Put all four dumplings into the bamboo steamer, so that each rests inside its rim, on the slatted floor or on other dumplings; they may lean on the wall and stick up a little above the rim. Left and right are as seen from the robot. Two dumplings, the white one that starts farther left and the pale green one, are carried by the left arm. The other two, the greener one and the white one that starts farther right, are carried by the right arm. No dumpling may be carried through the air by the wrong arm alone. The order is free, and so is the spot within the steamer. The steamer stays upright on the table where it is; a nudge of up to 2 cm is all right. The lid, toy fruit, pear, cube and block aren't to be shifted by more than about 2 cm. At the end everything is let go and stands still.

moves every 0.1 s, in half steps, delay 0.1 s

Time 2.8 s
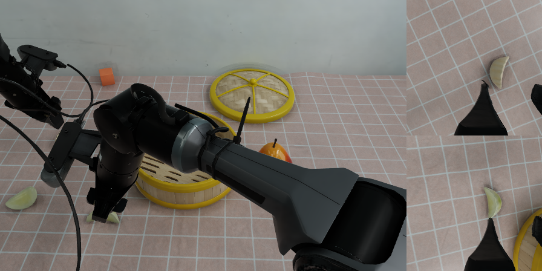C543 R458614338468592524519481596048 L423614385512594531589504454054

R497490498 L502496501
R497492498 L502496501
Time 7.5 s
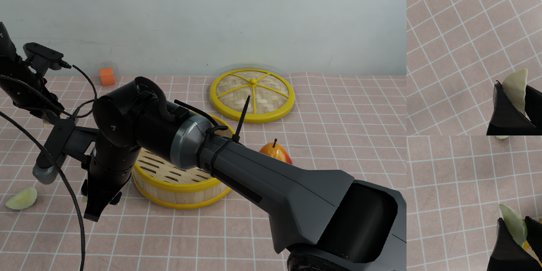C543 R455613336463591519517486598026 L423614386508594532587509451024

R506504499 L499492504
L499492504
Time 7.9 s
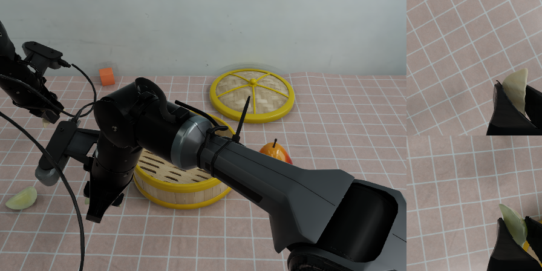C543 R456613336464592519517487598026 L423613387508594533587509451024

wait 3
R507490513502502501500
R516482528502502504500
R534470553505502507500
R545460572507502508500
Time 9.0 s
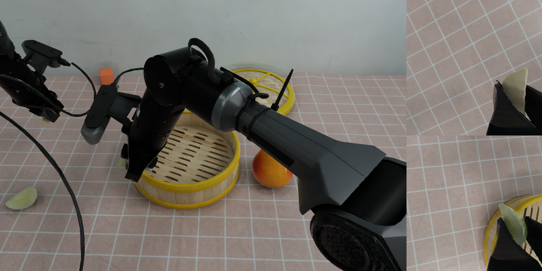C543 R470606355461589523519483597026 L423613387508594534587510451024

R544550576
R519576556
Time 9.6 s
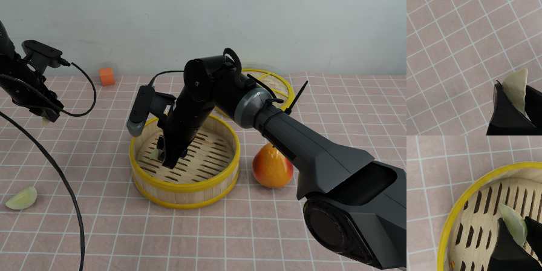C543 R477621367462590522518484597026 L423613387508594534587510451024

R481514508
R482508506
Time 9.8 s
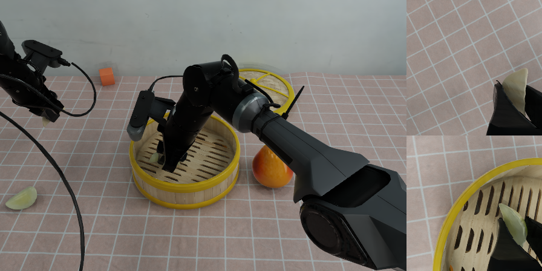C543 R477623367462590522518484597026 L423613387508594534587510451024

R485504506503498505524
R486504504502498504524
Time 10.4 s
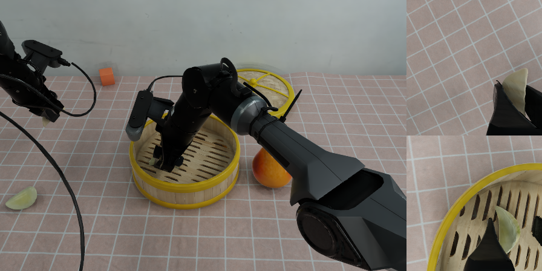C543 R476623368460589523518483597049 L423613387508594534587510451024

R494502498
R496500499
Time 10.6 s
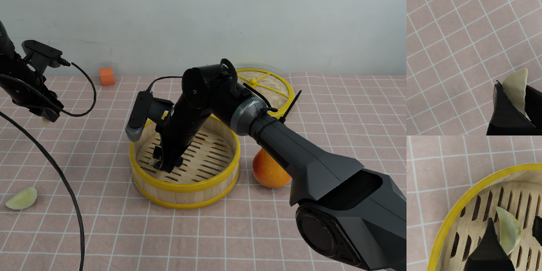C543 R476623368460589523518483597049 L423613387508594534587510451024

hold
hold
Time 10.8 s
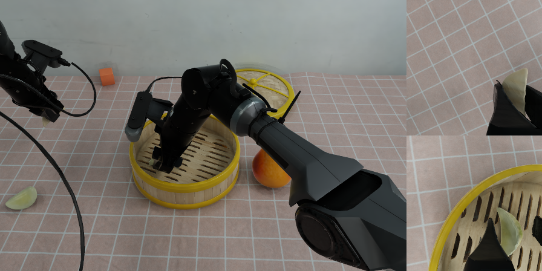C543 R475623368460589523518483597049 L423613387508594534587510451024

hold
hold
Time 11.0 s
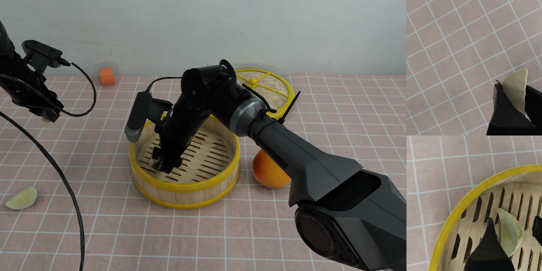C543 R475623368460589523518483597049 L423613387508594534587510451024

R505478497 L512482497503500500500
R513458493500502500500 L525464497506500499500
R526422487504500498500 L557444492508500499500
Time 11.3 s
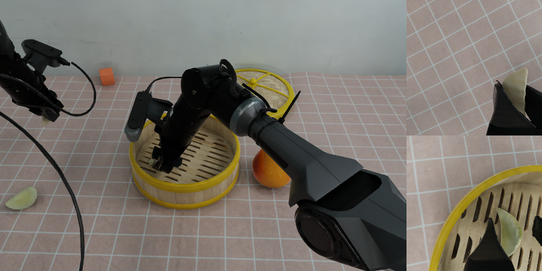C543 R475621368460589523518483597049 L423611387508593535587510451024

R534394483508496499500 L588432489508500499500
R560378479513490493500 L623444483504502498500
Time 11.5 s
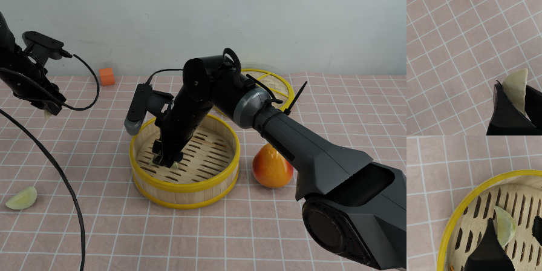C543 R477613366459588524517482597049 L430605386509592537587511452024

R584378475517486488500 L643462478500502497500
R623412478512488479505 L651484472
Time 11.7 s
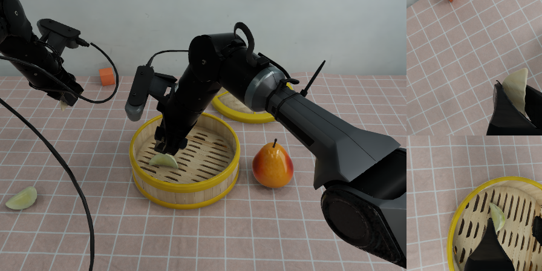C543 R481602363459587526512477597049 L442601385511592538586511450024

R650444482508490473505 L655496470494502498500
R667480483502492468500 L653498472
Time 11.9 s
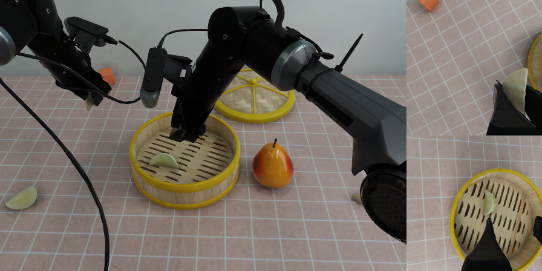C543 R491595362462589527508473596053 L456600383513592537586509449024

R673500479499490466500 L651502472497500498500
R672506477498490468500 L643532478
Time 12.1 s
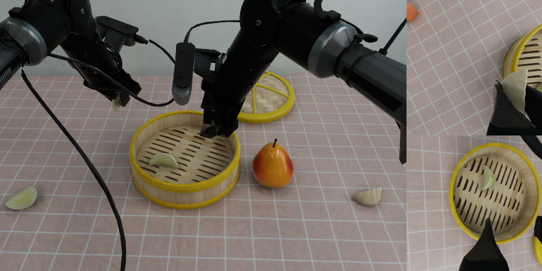C543 R505594360469591527503473596053 L469599381514592537585508448024

R672506477499490469500 L636562486493496502500
R672506477500492472500 L597590501489494504500
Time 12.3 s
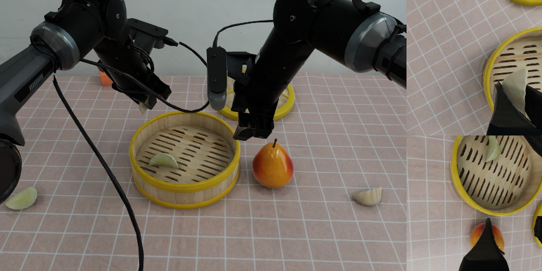C543 R518595358475594525498473596053 L482602379515592536585507448024

R671504475500492472500 L561608510488490506500
R668506476498494473500 L526600513489492507500
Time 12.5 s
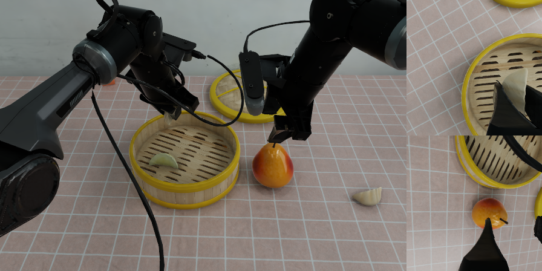C543 R532595356481595525494474596053 L490610379515593533585505448024

R668506476497494475500 L503584515492492507500
R665526473492496475500 L497558513496496505500
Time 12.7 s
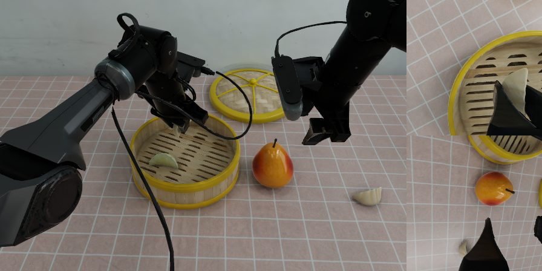C543 R545595355487596525490474596053 L491618380512594531586505450024

R659546471483498476500 L496540512
R631576471476496478500 L495526509
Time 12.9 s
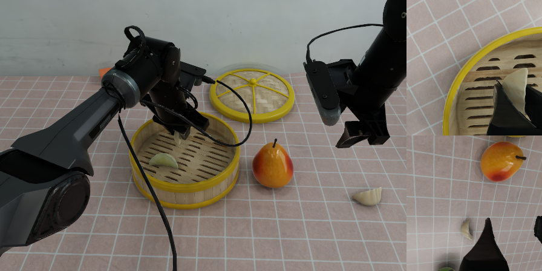C543 R558597354492597523488477597053 L491622381512595529587505450024

R604594473471494482500 L495518509
R570594477470492486500 L495512509503498502526
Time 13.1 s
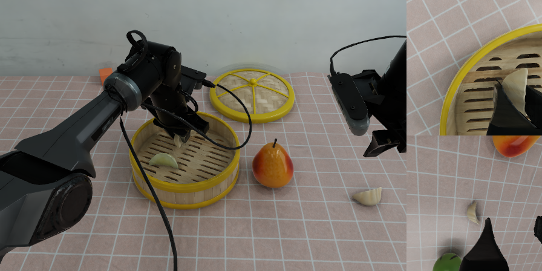C543 R567603352496599517486483598053 L491623381512595529587505450024

R549584480473492492500 L495510509502498504526
R530552485482496493500 L495510506500498503515
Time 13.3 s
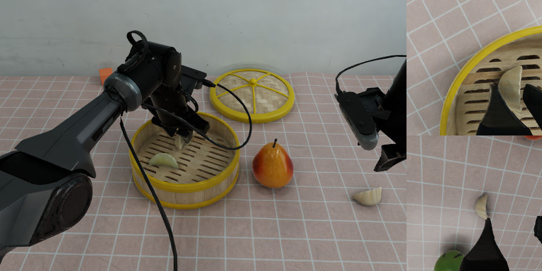C543 R570610351498600510483490598053 L491623381512595530587505450048

R520528485488498496500 L492510504
R513514487493500497500 L492510501
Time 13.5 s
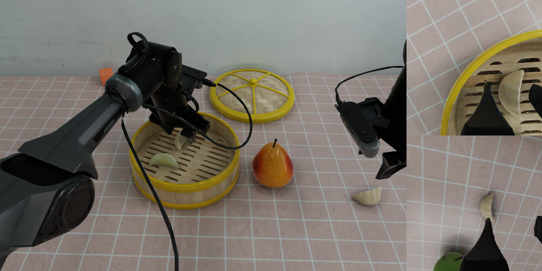C543 R571613351499600507482493598053 L491623382512595530587505450049

R513508487495500496500 L492510501
R513508487495500496500 L493510499
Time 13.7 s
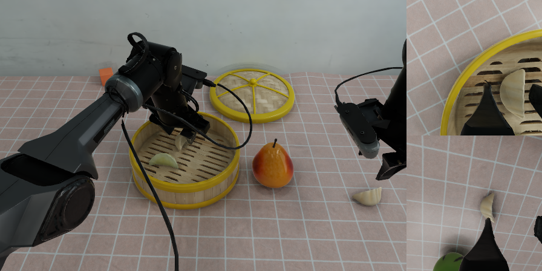C543 R571613351499600507482493598053 L491623382512595530587505450049

R513508487494500498500 L494506501
R510506490 L497504500
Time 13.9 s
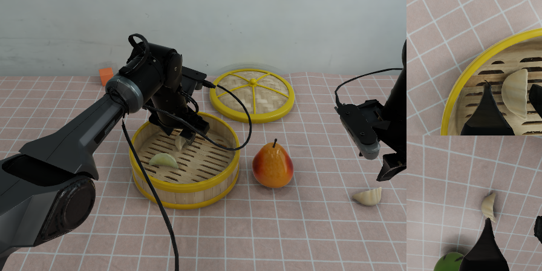C543 R572613350499600506482493598053 L491624382511595530587506451049

R508504493
R504504495
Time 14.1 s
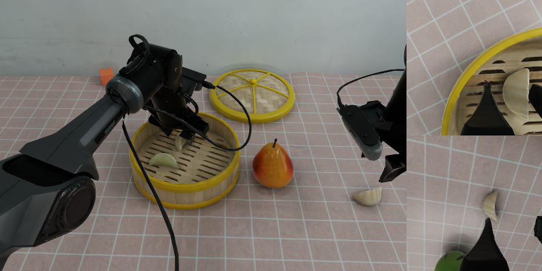C543 R572613350499600506482494598053 L491624382511595530587506451049

R501502496
hold
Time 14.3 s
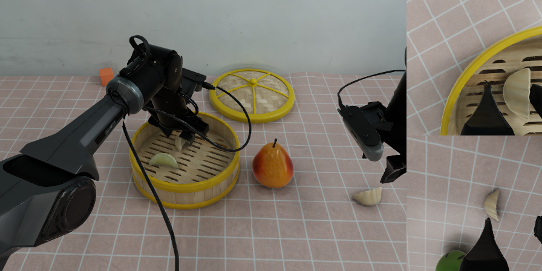C543 R573614349500600505482495598053 L490624382510595530587506451049

hold
hold
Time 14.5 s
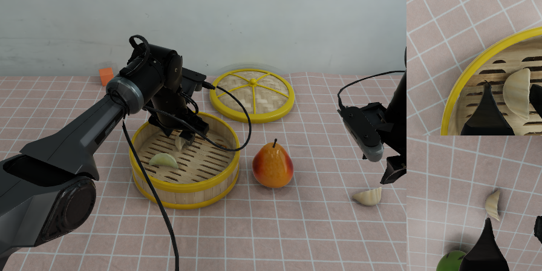C543 R573614349500600505482495598053 L491624382511595530587506451049

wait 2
R502538494496496499500 L497480495
R506576487493492499500 L493462489503500500500
R506600489493490499500 L475434477502504501500
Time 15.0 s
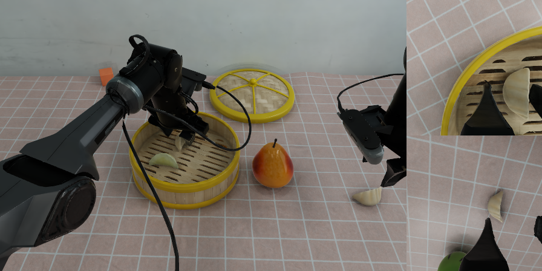C543 R573618346500600500481499598053 L490623381510595529587506451049

R506602499497492500500 L458412469503506502500
R502574507 L428414463503518510500
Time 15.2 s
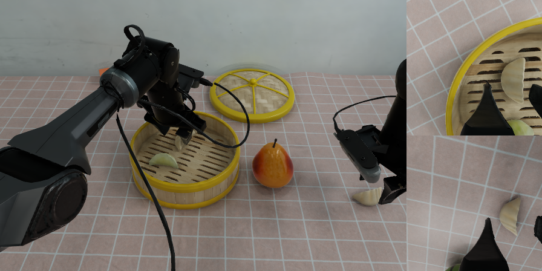C543 R574625345500600498478502598053 L488619378509596528587506451049

R501550511 L401426454499528514500
R500524513506500499495 L382454449495536519505
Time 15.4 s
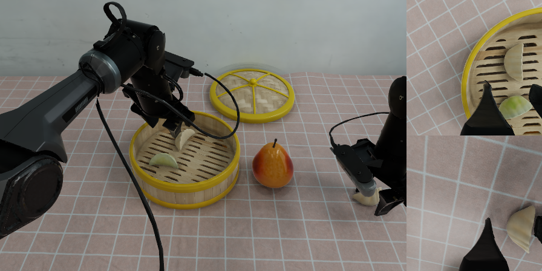C543 R574633345500600497477503597053 L479610374507596526583509445049

R498510512506500499495 L375474448492540519505
R500504510506500499490 L373490447491542518500
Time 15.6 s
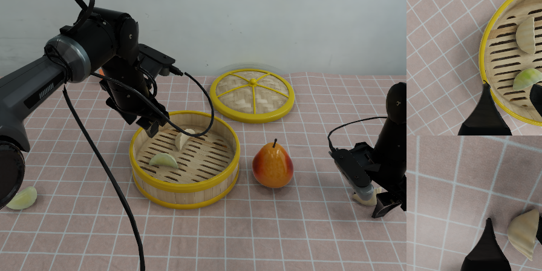C543 R574634345500600498477502597049 L468607369504597523577512437053

R499502507506500499490 L373498447489544517500
R498502506503500500490 L376504447489544514500
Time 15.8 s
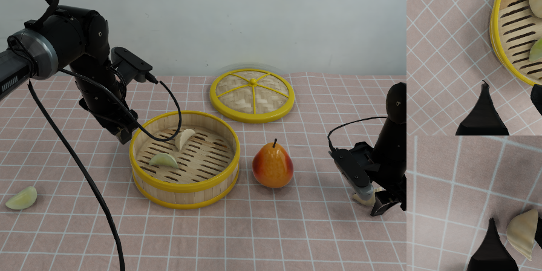C543 R574634346500600499477501597041 L456607364501598518568513428053

R499502504503500500490 L379508447488544511500
R499502502503500500490 L380514445487540507500
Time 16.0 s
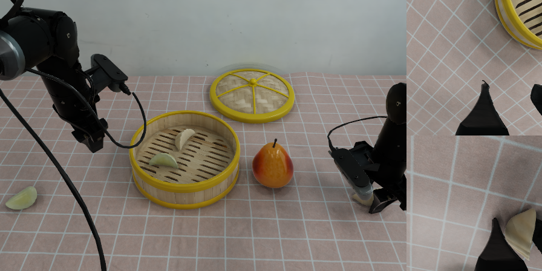C543 R574634346500600499477501597034 L444608359499599513559512420053

R499502502502500501490 L381520443486536504500
R498502499500500500490 L390524448489530501500
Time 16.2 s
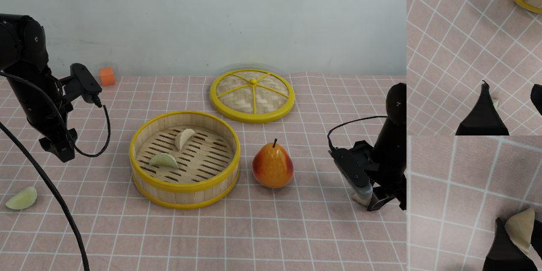C543 R574634347500600501477499597027 L433609354498600508551508414053

R500502497498500499490 L401524451490524500500
R500486497497500500490 L426520461493516497500
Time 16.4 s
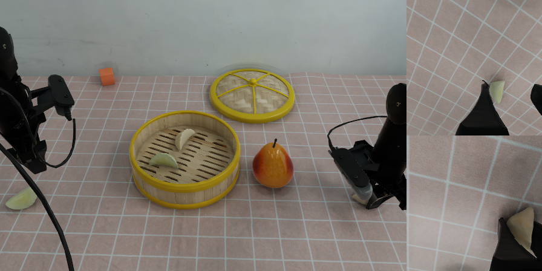C543 R574634347500600501477499597023 L423611349498600504545505411053

R500472497497500500490 L446516472494512498500
R498440499500500500495 L474510484498508496500
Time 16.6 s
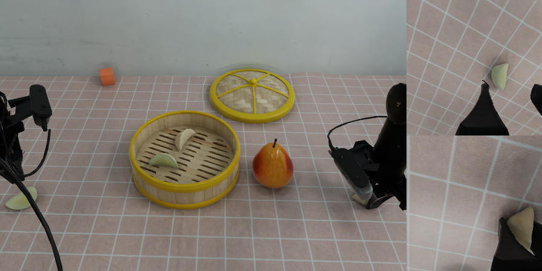C543 R574634346500600499477501597022 L417612346498600502542502409053

R499408504502500501495 L495504493501504496500
R500392510504500501495 L506500499
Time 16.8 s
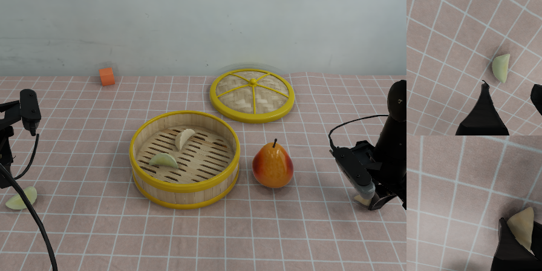C543 R574629345500600498477502597022 L415613345498600501541501409053

R498394509504500501505 L509498502
R498428506 L509498502
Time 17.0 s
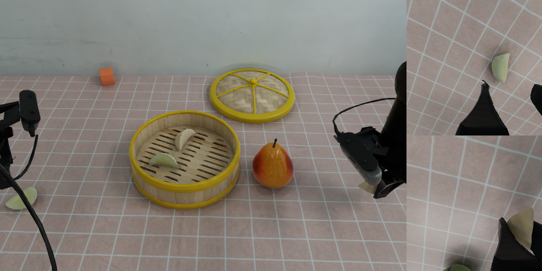C543 R574621346500600499477501597022 L415613345499600501542501409053

R499458504 L509498502
R498476506 L507500501
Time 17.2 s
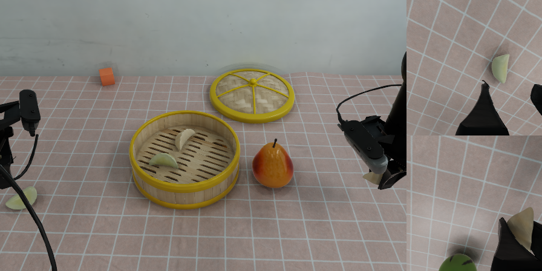C543 R574618345500600498477502597022 L416613346499600501541502409053

R499480507 L504500501
R498480509
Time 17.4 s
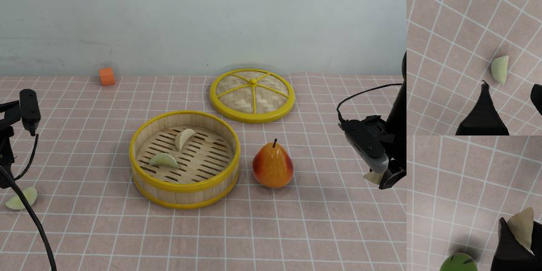C543 R574618345500600498477502597022 L416613346500600502541502409053

R498482509
R499484507
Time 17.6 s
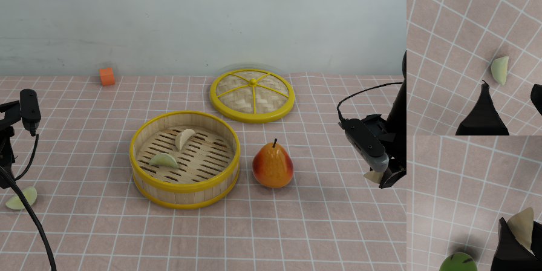C543 R574617346500600499477501597022 L416613346500600502541502409053

R499490504
R499494502
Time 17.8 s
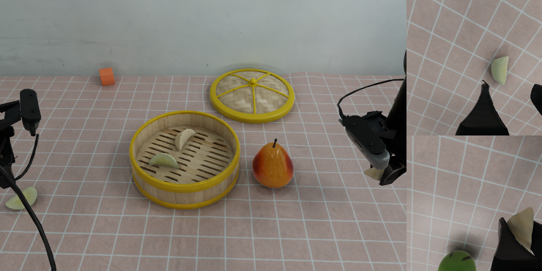C543 R574616346500600500477500597022 L416613346500600502541502409053

hold
hold
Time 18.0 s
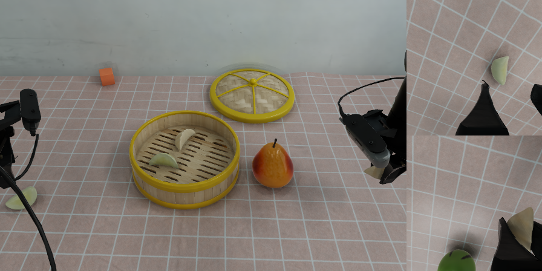C543 R574616346500600500477500597022 L416613346500600502541502409053

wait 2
R492480504506502499500 L500536500497496500500
R485462506513504500500 L502572501494492501500
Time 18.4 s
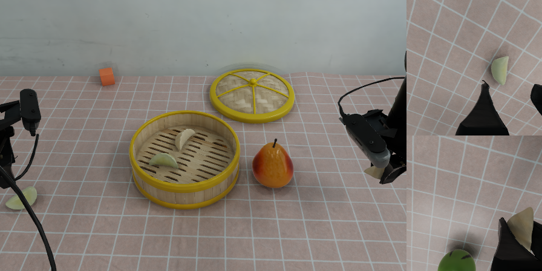C543 R574615347500600500477500597022 L416613346500600502541502409053

R466432514522508502500 L502596501493492499500
R447414519527510504500 L503606500490492500500
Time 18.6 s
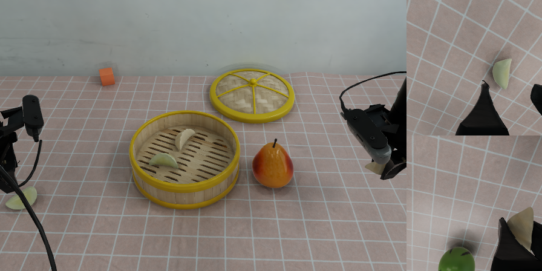C543 R572610347500600505479495598022 L416620346500600501543501410053

R413418528528510507500 L503584500493496499500
R388428534528510510500 L503560500
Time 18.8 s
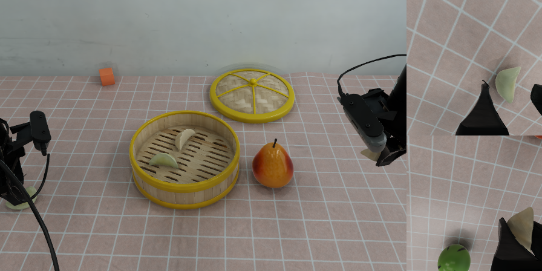C543 R567602350499599514482486597022 L416628345501600498544498410053

R366458536521510512500 L503532500497498500495
R356480539514512514500 L503518500497498500495
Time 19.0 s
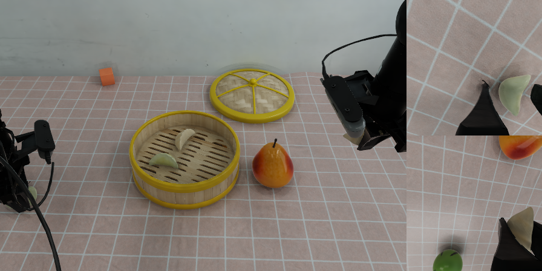C543 R556597353496598521484479596022 L416631345501600498544498410051

R354496542510514516500 L503510500497498500490
R353506543509516517500 L503510500497500500490
